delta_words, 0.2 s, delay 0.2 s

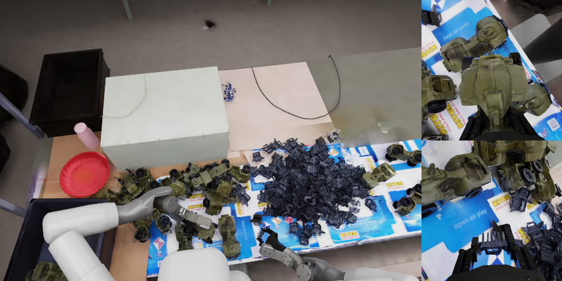R 211 1253 225, -54 56 63, 38 -51 77, 43. L -74 1164 239, 40 90 -16, -36 0 -93, 26. Camera 1352, -1 87 49, 100 1 0

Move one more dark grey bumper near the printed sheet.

R left 28 down 14 away 2 tipnear 8 cw 14 tipleft 29 close 3 L right 0 close 26
